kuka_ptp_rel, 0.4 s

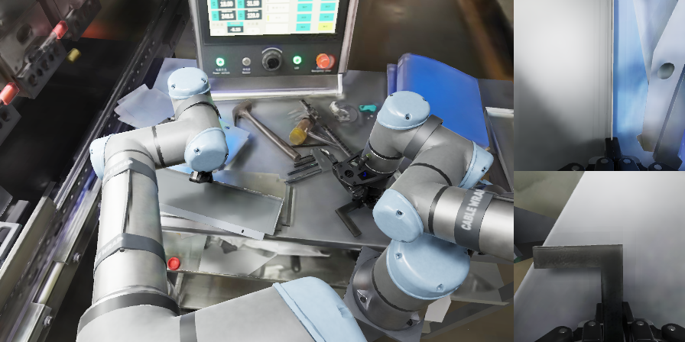R joints -107 -52 -160 -58 90 -72, 126 -482 43, 0 0 -100, 82 -57 0, 20. L joints -135 -145 -52 -73 90 -55, 492 -367 37, -1 0 -100, 18 -98 0, 2. Camera 155 8 764, 27 -51 -82, -88 -47 0

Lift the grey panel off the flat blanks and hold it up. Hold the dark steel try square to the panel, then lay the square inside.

R: PTP_REL {A1 3.39, A2 -2.19, A3 9.01, A4 -6.83, A5 0.03, A6 20.15}
R: GRIP(0.3)
L: PTP_REL {A1 -0.02, A2 -0.08, A3 7.23, A4 -7.58, A5 -0.03, A6 -4.59}
L: GRIP(0.0)
